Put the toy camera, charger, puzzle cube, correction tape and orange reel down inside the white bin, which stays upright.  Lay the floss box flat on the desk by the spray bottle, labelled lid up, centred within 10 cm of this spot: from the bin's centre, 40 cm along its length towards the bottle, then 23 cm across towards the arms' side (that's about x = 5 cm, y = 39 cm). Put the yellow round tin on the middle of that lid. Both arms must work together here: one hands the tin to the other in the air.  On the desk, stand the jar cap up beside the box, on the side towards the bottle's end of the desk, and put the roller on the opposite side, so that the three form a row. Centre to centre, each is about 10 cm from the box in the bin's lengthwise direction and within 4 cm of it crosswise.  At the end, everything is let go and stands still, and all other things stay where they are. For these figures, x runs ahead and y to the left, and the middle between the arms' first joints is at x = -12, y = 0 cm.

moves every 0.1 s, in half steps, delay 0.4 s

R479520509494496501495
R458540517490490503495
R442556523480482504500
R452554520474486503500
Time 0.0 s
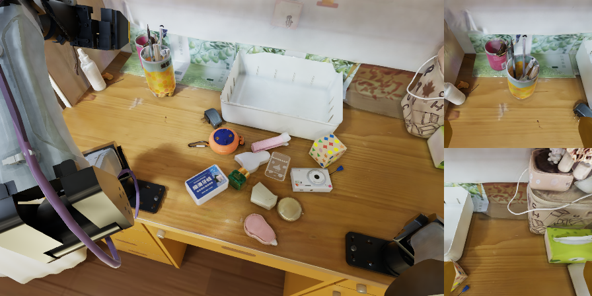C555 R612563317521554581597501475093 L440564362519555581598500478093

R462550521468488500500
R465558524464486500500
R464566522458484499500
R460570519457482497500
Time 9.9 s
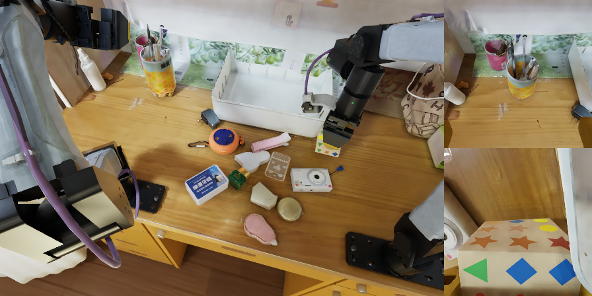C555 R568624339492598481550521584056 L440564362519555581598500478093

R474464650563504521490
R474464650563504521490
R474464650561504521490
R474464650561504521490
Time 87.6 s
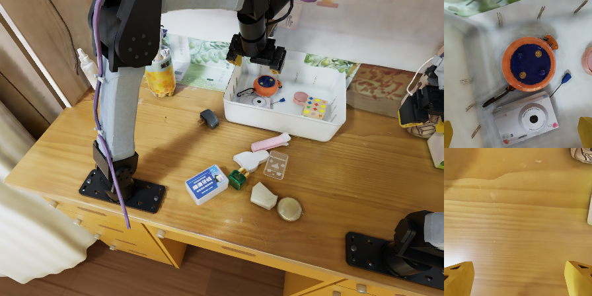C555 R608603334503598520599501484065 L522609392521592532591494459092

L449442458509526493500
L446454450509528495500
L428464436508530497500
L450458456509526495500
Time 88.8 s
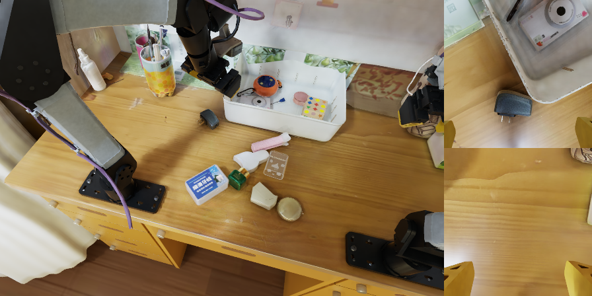C555 R608603334503598520599501484065 L494607370523594525575499434088

L488486485513514488500
L500484496512512486500
L506486503512510486500
L511490505511508487500
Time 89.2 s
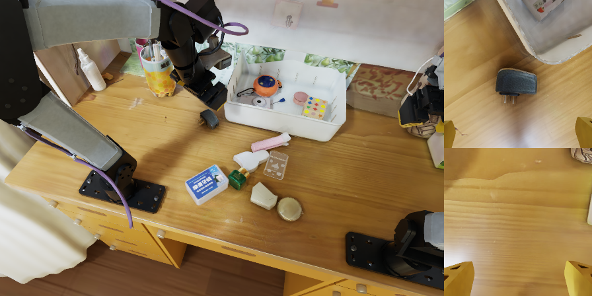C555 R608603334503598520599501484065 L487612364523595522570500429088

L511488505511508487500
L513488505511508487500
L511492505511508489500
L511490505511508489500
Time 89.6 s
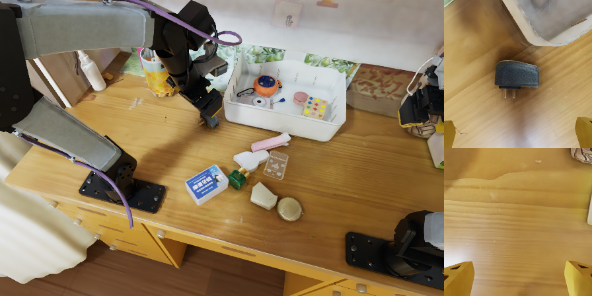C555 R608603334503598520599501484065 L485614362523595522569500427088

L511486505509506489500
L511480505509506489500
L511478505509506489500
L508480503509506491500
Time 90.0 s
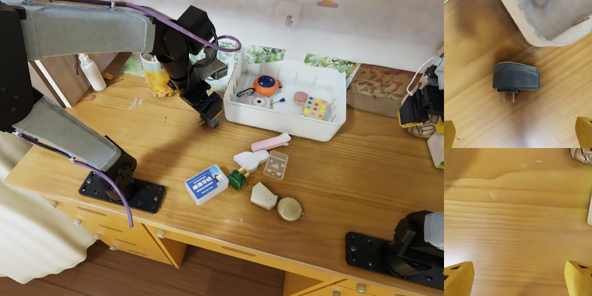C555 R608603334503598520599501484065 L486617362524594523568500427088

L508480503507506491500
L506480501507506491500
L506480501507506491500
L506480501507506491500
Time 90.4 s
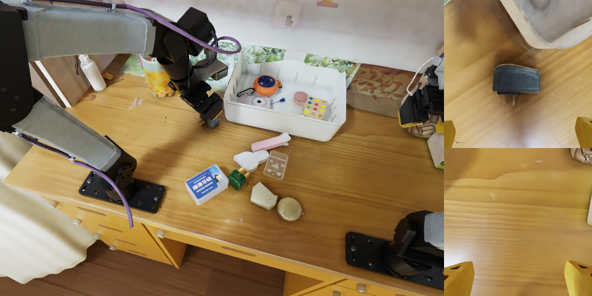C555 R608603334503598520599501484065 L486617363525594523568500427088

L506480501507506491500
L506480501507506491500
L506480501507506491500
L506480501507506491500
L506482501505504493500
L504488502504502496500
L502492500
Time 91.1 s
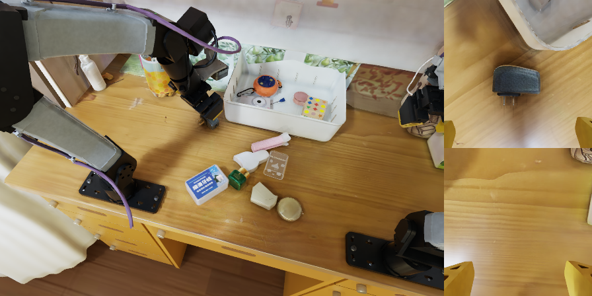C555 R608603334503598520599501484065 L486617363526594524568500426088

L502492500
L502492500
L502492500
L502492500
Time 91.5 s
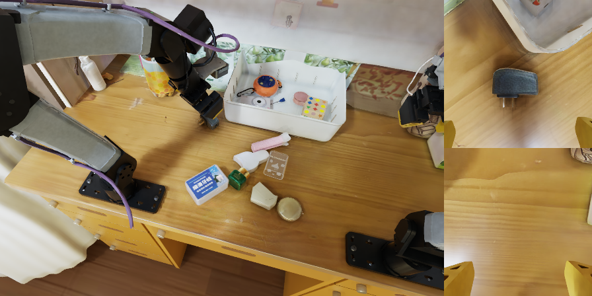C555 R608603334503598520599501484065 L487616363528593525567499425088

L502494500
L502494500
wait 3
L509526507502498500500
L518554514502494500500
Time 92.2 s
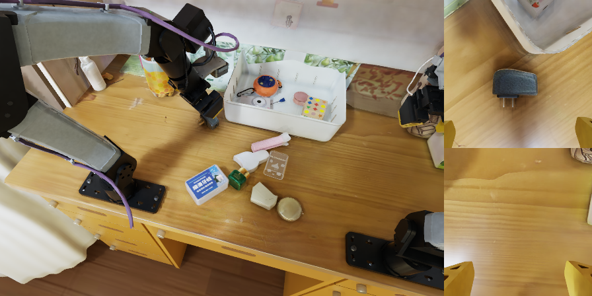C555 R608603334503598520599501484065 L487615363529592525567499425088

L516556514500494500500
L516564516500492502500
L520558520502492500500
L518560520502490500500
L516554518502490500500
L514544516504492500500
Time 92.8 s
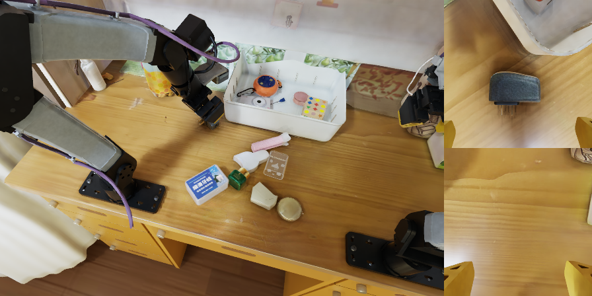C555 R608603334503598520599501484065 L488621364529592525567499426088

L512528513504494500500
L509528509502494502500
L507528507500494504500
L503534506498494504500
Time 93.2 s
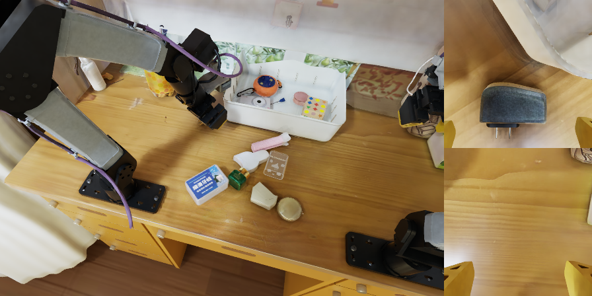C555 R608603334503598520599501484065 L490629365529592525568498427088

L500536504498494504500
L500534502500494504500
L500532504500494504500
L500526504500494504500
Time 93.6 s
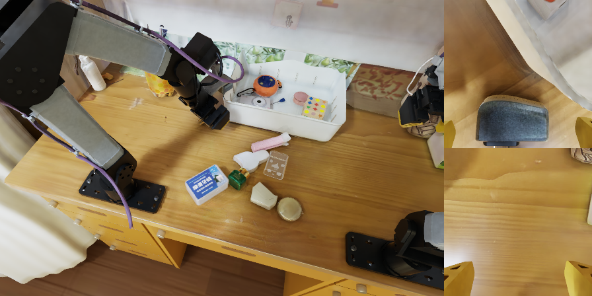C555 R608603334503598520599501484065 L491631367531591527568498427088

L500522502499494506500
L498518500499496506500
L496518498499496506460
L496516500499496506460
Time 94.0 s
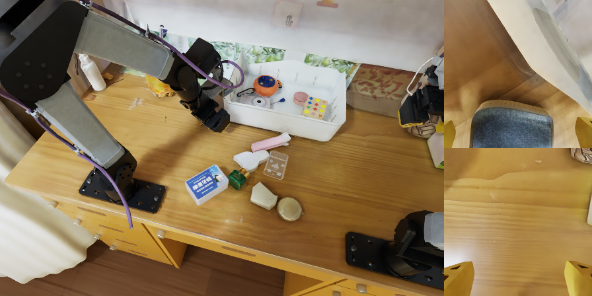C555 R608603334503598520599501484065 L492634367531591527569498427088

L496516500499496506460
L496516498499496506460
L496516498499496506460
L496516498499496506460
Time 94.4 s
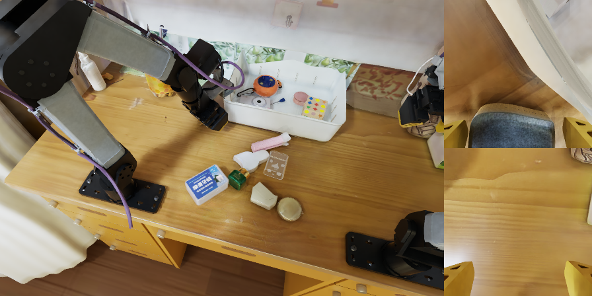C555 R608603334503598520599501484065 L492635367531591527569498427064

L496516498499496506490
L496516498499496506490
L496516498498496504490
L496516498496496504490
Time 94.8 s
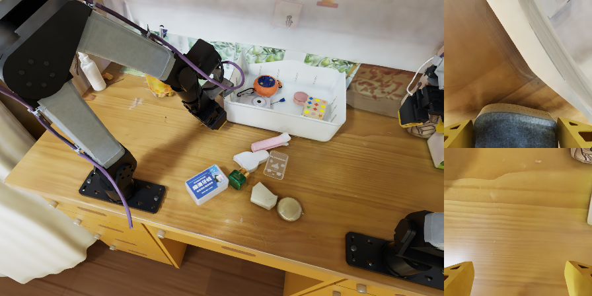C555 R608603334503598520599501484065 L492635367531591527569498427059

L494516497496496504490
L494516497497498506490
L494516497497498506490
L494516497497498506490
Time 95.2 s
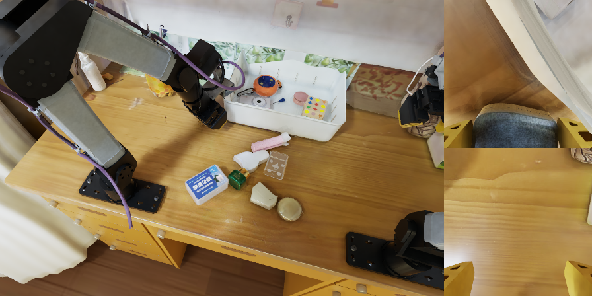C555 R608603334503598520599500484065 L492635368531591528569499428059

L494480497497498506490
L494444497496498504490
L495400495502508500490
L502358498509516491490
L501352490516528482490
L495370478516540480490
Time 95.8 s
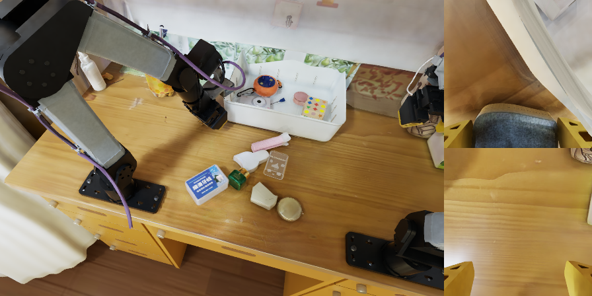C555 R608603334503598520599500484065 L492635368530591528570499428059

L492398463512548480490
L499408456510552479490
L525416459509558477490
L546424460511560475490
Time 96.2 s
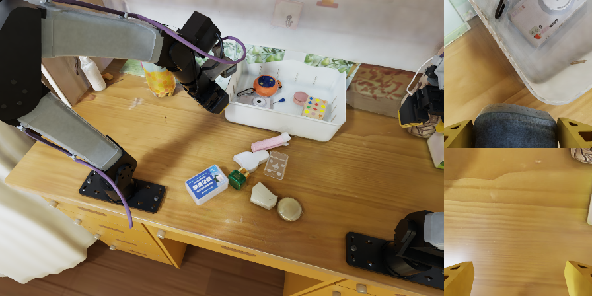C555 R608603334503598520599500484065 L493617369537587532565501424059

L571442471508562479490
L586456480506562481490
L575464487504550485490
L578468495503546490490
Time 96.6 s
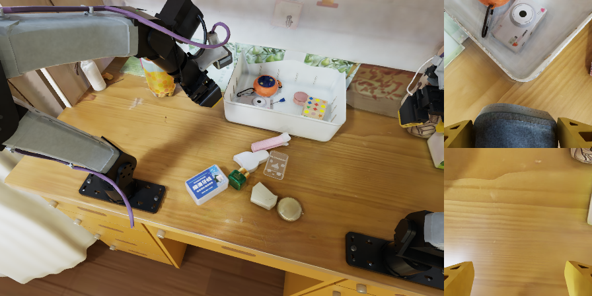C555 R608603334503598520599500484065 L493607364550582527548500412059

L585462506505542491490
L601460516505544493490
L575466505503534494490
L567472504500532498490
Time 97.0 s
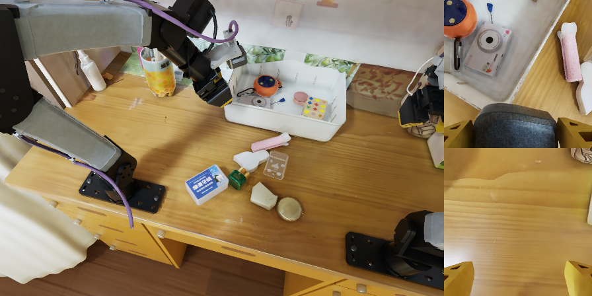C555 R608603334503598520599500484065 L502606362558580514526498404059

L569474504498532502490
L586474512499536506490
L565478502496530504490
L558484499497530508490
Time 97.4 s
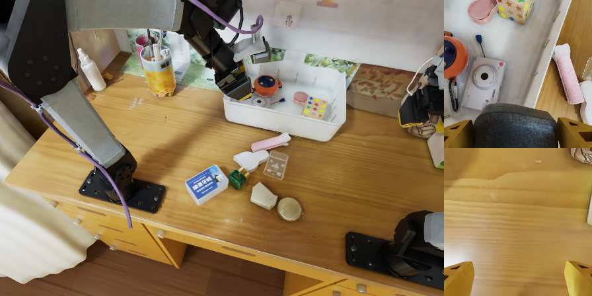C555 R608603334503598520599500484065 L515604366559580506511500401059

L558488499496532515490
L575490505496536517490
L550492496498528514490
L535510492498528520490
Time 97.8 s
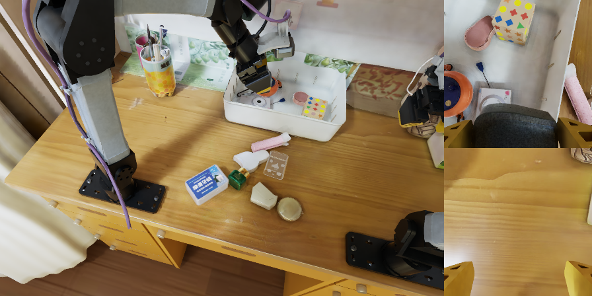C555 R608603334503598520599500484065 L528603371557582500498501400059

L533520492499530524490
L544524499499532524490
L525550491499528522490
L500568482496522521490
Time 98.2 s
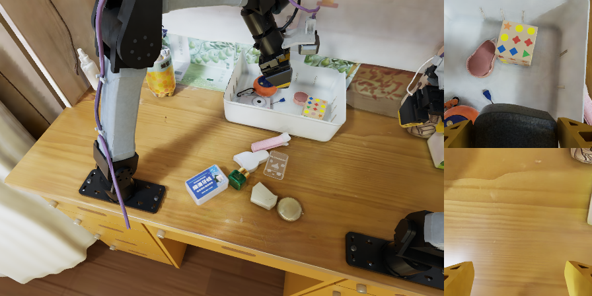C555 R608603334503598520599500484065 L541603374552585494485502401059

L488580481496516519490
L490564485495512513490
L495572489497510508490
L501568492498508502490
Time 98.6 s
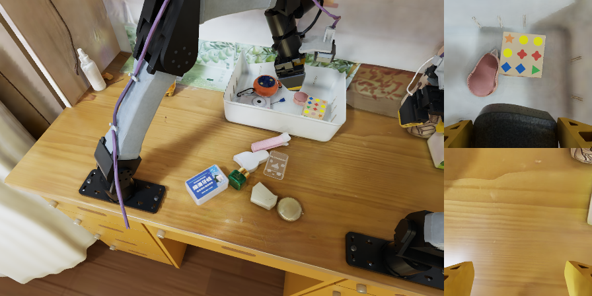C555 R608603334503598520599500484065 L550609377544589490473503404059

L501564494500508500490
L506556497500508498490
L508546499500506496490
L508538497500506496490
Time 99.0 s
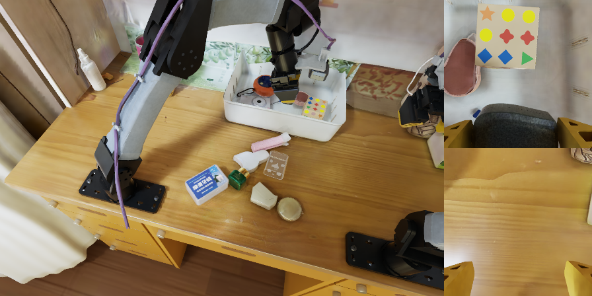C555 R608603334503598520599500484065 L548620375536592487470499405059

L505532495500506498490
L505528495498506498490
L503526494498506498490
L501528492496506500490
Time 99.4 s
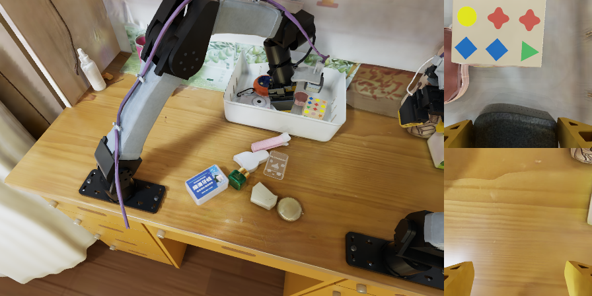C555 R608603334503598520599500484065 L548628375536592487469499405059

L499528490496506500490
L501526492496506500490
L499520490496506500490
L499514490496506500490
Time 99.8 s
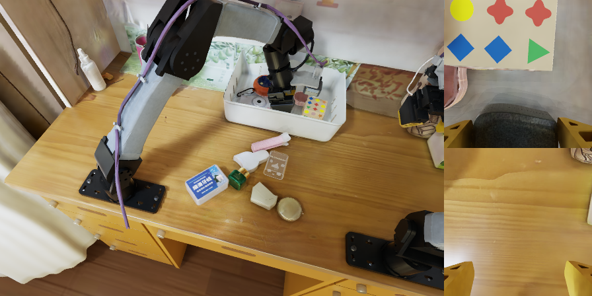C555 R608603334503598520599500484065 L549632375537592488469500405059

L499510490496506500490
L499510490496506500490
L497510490496506500490
L497510490496506500490
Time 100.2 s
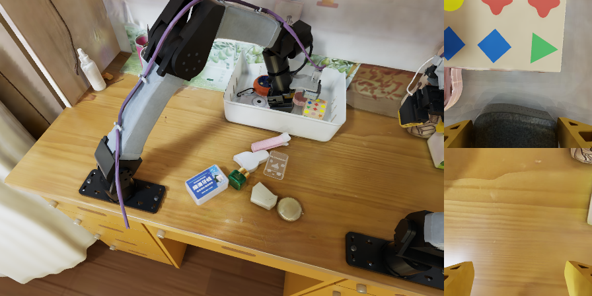C555 R608603334503598520599500484065 L549634375537592488469500405059

L497510488496506500490
L497508488496506500490
L497508490496506500490
L497508488496506500490
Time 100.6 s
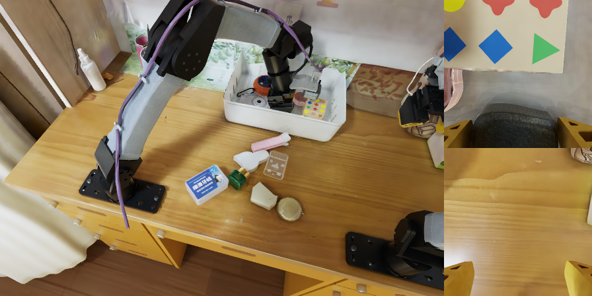C555 R608603334503598520599500484065 L549634376537592488469500405059

L497508488496506500490
L497508488496506500490
L497508490496506500490
L497508490496506500490
L497508490496506500490
L497508490496506502490
L497508490496504502490
L497508490496504502490
L497508490496504502490
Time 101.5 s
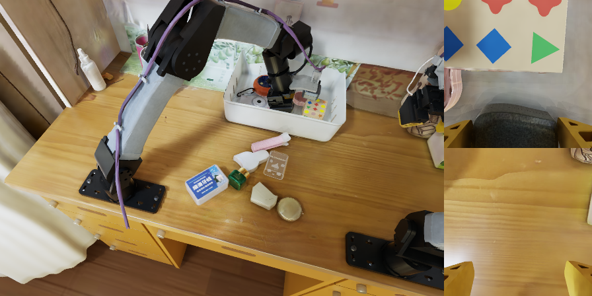C555 R608603334503598520599500484065 L549634375537592488469500405059

L497508490496504500490
L497508490496504500490
L497508490496504502490
L497508490496504502490
L497508490496504502490
L497508490496504502490
L497508490496504502518
L497506490496504500518
L497506490496504502516
L497504490
L497502492
L497500494
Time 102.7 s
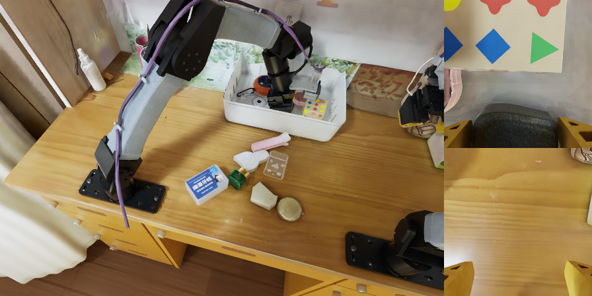C555 R608603334503598520599500484065 L549634375537592488468501405068

L495466495
L495434495
L500388496
L500348498
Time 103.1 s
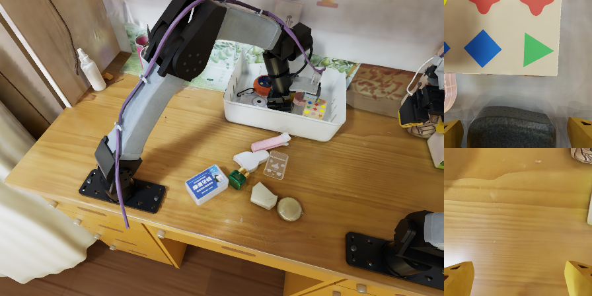C555 R608603334503598520599500484065 L549635375537592488467501406076

L482340480498496500500
L457350459495494505500
L427394432493484513500
L421412425497474512500
L421430425501468512500
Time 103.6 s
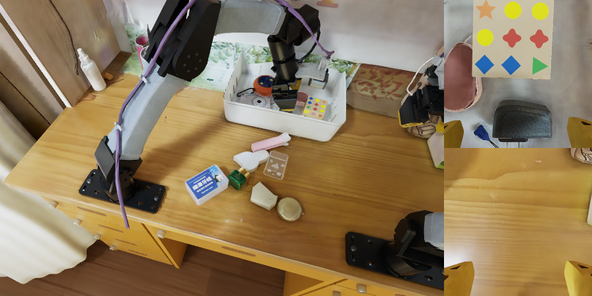C555 R608603334503598520599500484065 L551622377539592489467503406076

L424448433503462512500
L431460444505456511500
L438466455507456509500
L443462458509454507514
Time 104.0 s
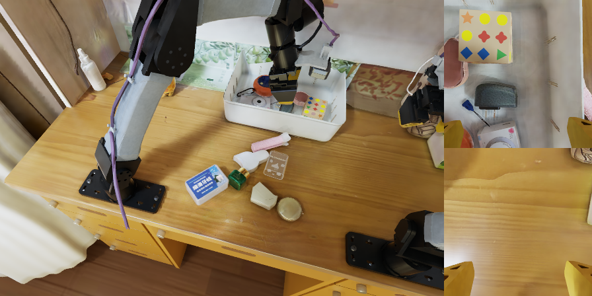C555 R608603334503598520599500484065 L543611367533594488470498405076

L443460458511454505514
L445460460509456505507
L443462458509454505500
L440466455507452507500
